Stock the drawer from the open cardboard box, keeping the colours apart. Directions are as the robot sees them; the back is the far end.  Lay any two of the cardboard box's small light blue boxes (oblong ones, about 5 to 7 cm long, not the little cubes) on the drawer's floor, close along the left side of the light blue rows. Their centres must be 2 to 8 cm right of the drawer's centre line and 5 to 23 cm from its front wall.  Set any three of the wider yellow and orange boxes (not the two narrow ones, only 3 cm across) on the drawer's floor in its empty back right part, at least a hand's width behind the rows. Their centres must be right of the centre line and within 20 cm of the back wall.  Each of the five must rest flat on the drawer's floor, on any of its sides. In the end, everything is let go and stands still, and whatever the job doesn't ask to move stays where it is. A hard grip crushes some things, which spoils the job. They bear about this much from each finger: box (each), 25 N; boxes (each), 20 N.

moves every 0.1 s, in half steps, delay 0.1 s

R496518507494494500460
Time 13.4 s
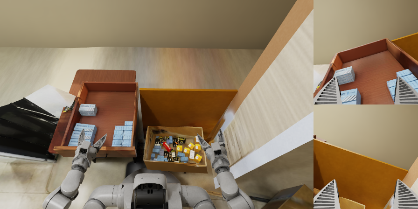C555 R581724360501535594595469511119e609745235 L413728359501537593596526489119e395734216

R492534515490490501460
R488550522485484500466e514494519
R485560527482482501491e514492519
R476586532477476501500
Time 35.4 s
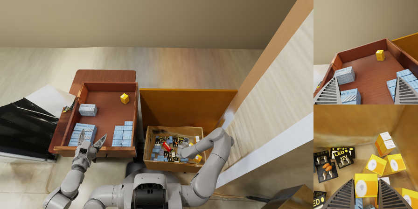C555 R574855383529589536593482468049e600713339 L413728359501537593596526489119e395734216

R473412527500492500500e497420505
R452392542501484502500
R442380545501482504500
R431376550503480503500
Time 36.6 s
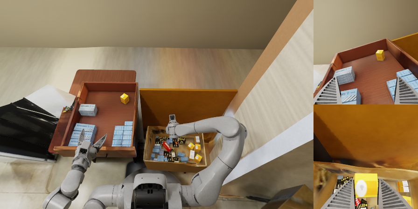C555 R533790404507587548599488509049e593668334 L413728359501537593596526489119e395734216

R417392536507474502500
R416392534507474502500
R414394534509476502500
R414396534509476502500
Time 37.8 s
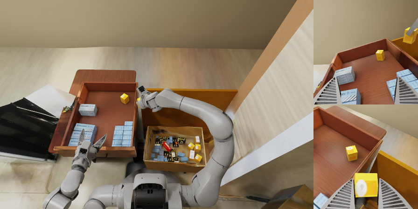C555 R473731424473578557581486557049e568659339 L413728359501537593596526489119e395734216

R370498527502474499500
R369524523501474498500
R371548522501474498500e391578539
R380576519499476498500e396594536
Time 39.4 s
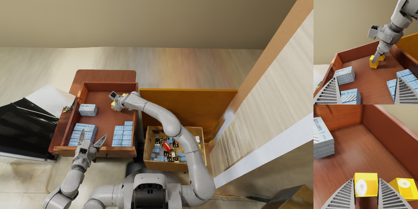C555 R426767437458578547557482580049e527698351 L413728359501537593596526489119e395734216

R502504499
hold
hold
hold
R501498502500500500514
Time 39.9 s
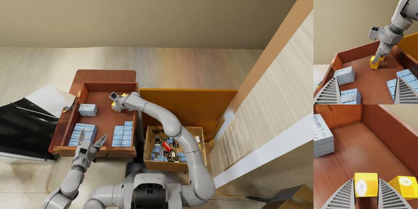C555 R426768437459578547557482580049e527698351 L413728359501537593596526489119e395734216

R501498502500500500514
R500500500500500500508
hold
hold
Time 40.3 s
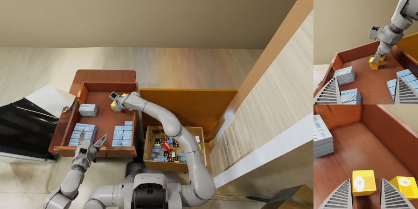C555 R426768437459578547557482580061e527698351 L413728359501537593596526489119e395734216

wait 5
R501488498
R503474495
R507458494
R510448493
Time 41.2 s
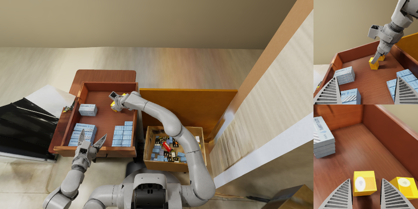C555 R426764436458578547557482580061e528695351 L413728359501537593596526489119e395734216

R522434489
R533426486
R565420480496502499500e557460510
R593418476493502498500e576458510
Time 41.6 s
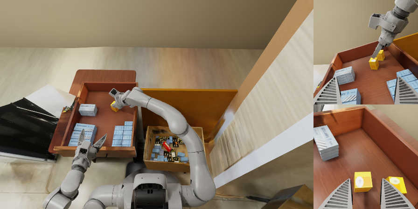C555 R431750431457578545557484581061e536688352 L413728359501537593596526489119e395734216

R626442481493502496500
R632454475493502496500
R639470475493504496500
R640482472493504496500
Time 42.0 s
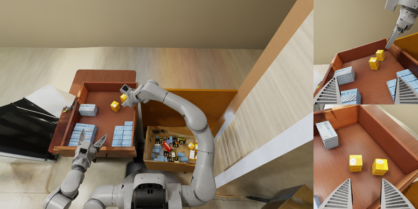C555 R453743427460582542557486581061e553682353 L413728359501537593596526489119e395734216

R640506472493506496500
R636524472493506496500
R629550470493506496500
R622570469494506493500
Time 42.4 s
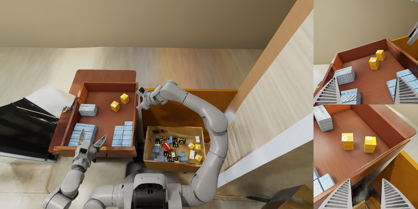C555 R482746420464585539559488580061e577683349 L413728359501537593596526489119e395734216

R614584468494504493500
R606588470494504495500
R604594471494506495500
R599598468494506495500
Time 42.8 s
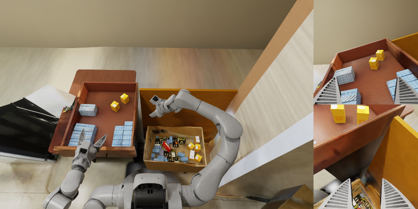C555 R504764413469588536560489579061e594692342 L413728359501537593596526489119e395734216

R598600471494506493500
R595602469494506493500
R592602466494504495500
R590602465494504495500
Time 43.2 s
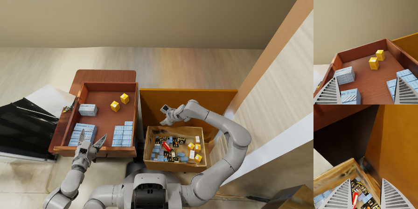C555 R523783408475590535562487578061e606702333 L413728359501537593596526489119e395734216

R590604465493506496500
R588604465494506495500
R590606467494506495500
R588606465494506495500
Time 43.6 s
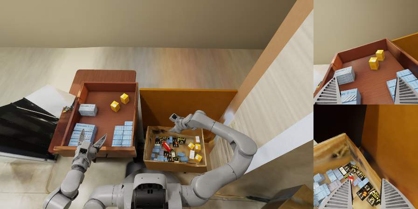C555 R540801404479592534563486576061e614711323 L413728359501537593596526489119e395734216

R588604467494506495500e524552442
R586604468496506495500e521550444
R589614463494506493500
R586612466494504495500
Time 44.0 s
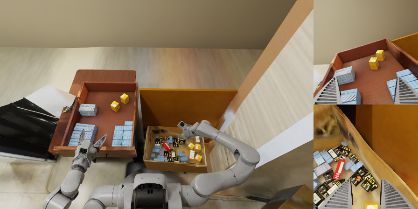C555 R558821399485593533565484574061e619720312 L413728359501537593596526489119e395734216

R582600475496504495500
R577594477497506497500
R564576483499504496500
R554564484
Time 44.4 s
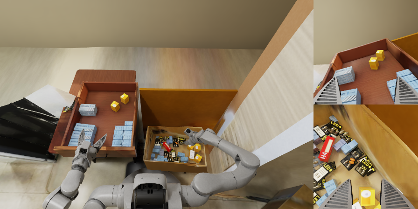C555 R574840395489594532567483573061e621724305 L413728359501537593596526489119e395734216

R538548488
R532540488499502498500
R519524492
R507510496
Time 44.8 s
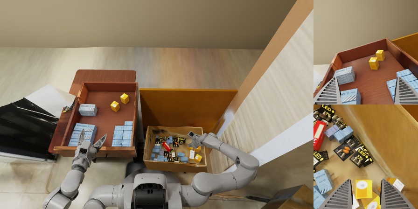C555 R582849394491594532567482572061e621726302 L413728359501537593596526489119e395734216

hold
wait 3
R502512499
R502520501
R501530502
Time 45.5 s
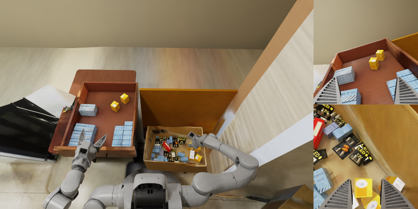C555 R582851393491594532567482572061e621727303 L413728359501537593596526489119e395734216

R501536504
R499536502
R499534502
R499530502
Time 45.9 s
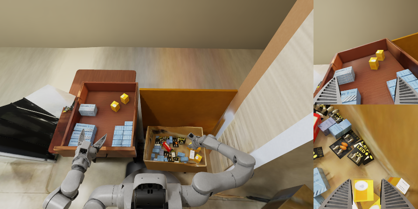C555 R583857395491594533567481572061e619729305 L413728359501537593596526489119e395734216

R498526501
R496522501
R496522501
R498520499
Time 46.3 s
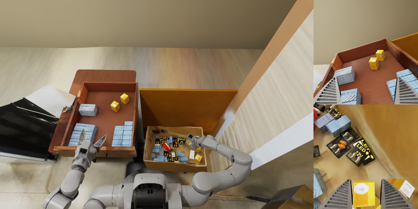C555 R582862396491594533567481572061e618731307 L413728359501537593596526489119e395734216

R497518497
R498512499
R498508499
R499506496499502502495
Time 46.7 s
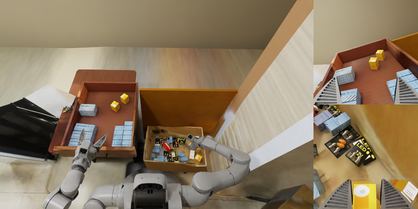C555 R582864396491594533567481572061e617732308 L413728359501537593596526489119e395734216

R499504496499502502495
R499502496498502501495
R496502495498502501495
R497500497498500501495
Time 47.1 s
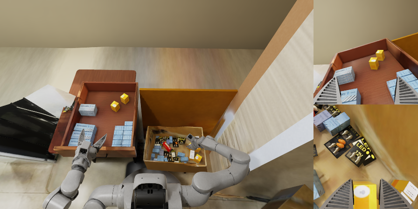C555 R582865396491594533567481572054e617733308 L413728359501537593596526489119e395734216

R499500498498500501495
R499500498500500500495
hold
hold
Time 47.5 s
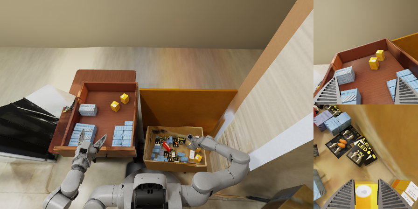C555 R582865396491594532567482572048e617733308 L413728359501537593596526489119e395734216

hold
hold
R500500500500500500495
R500500500500500500508
hold
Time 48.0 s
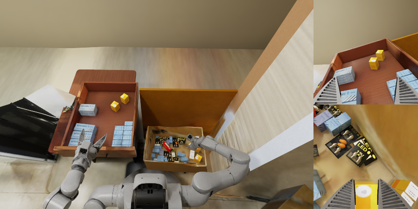C555 R582865396491594532567482572048e617733308 L413728359501537593596526489119e395734216

hold
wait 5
R501490502
R499482502
R494470508
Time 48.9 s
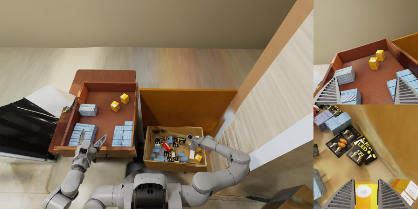C555 R582864395491594532567482572048e618732308 L413728359501537593596526489119e395734216

R490462509
R486450510
R484440511
R472424512499500502500
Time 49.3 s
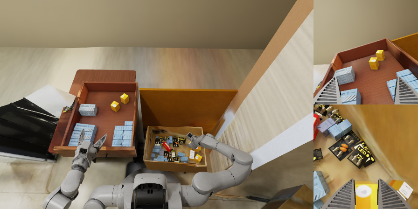C555 R580855396491594532567482572048e619729308 L413728359501537593596526489119e395734216

R462410512
R445394512497498503500
R437382513497496505500
R426378516498494507500e494480527
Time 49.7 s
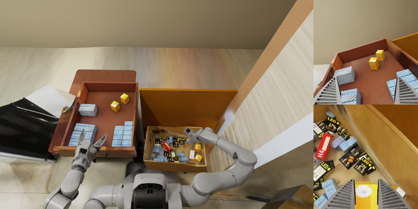C555 R570836397489595529567486573048e619724311 L413728359501537593596526489119e395734216

R419382516498494507500e488482537
R419402501495494506500
R417396515500492506500
R415390530502492508500
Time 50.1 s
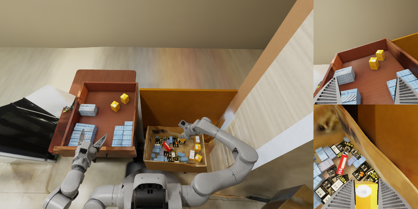C555 R556816399484595527565490575048e616720317 L413728359501537593596526489119e395734216

R413390530502494506500
R412390535502494506500
R410392535504492507500
R410392533504494507500
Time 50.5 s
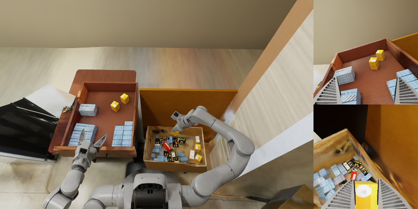C555 R538795404477594526562494578048e610712329 L413728359501537593596526489119e395734216

R410394533504494507500
R408394534506494507500
R405394533506494507500
R403394533506496507500e437428542
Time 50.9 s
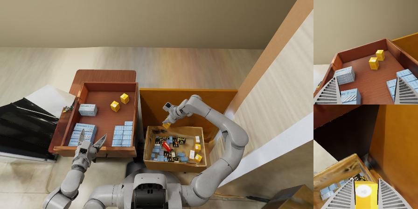C555 R520775410472592527560495580048e600703339 L413728359501537593596526489119e395734216

R403394531506496507500e434424537
R398390537509496508500
R393396532507496508500
R389402527507496508500
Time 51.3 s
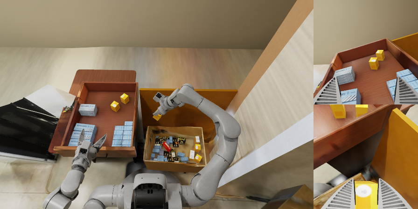C555 R499753417466589530558495581048e585689347 L413728359501537593596526489119e395734216

R389406525507496508500
R384414524507496508500e407442511
R380422526508498506500e401444505
R369432531511498507500
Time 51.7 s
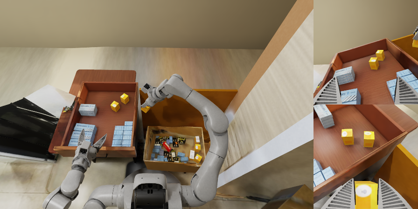C555 R481739422462587532558495582048e569681351 L413728359501537593596526489119e395734216

R361446529509498510500
R365480537511498507500
R363504539510498505500
R398558541508500498500
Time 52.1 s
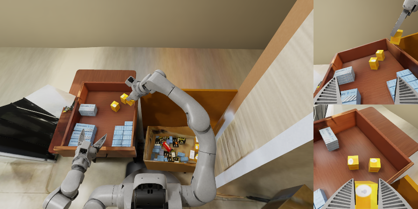C555 R452731430457582538558492581048e546679351 L413728359501537593596526489119e395734216

R431600542506502492500
R471612536503502489500
R493606531503500489500
R501586525504500493500
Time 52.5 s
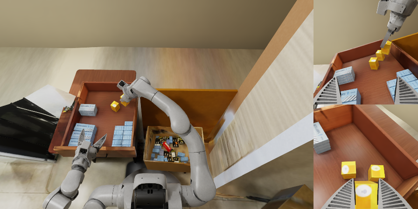C555 R445748438464583542558485580048e532687351 L413728359501537593596526489119e395734216

R499572517503500495500
R499556511
R498546507
R499536502
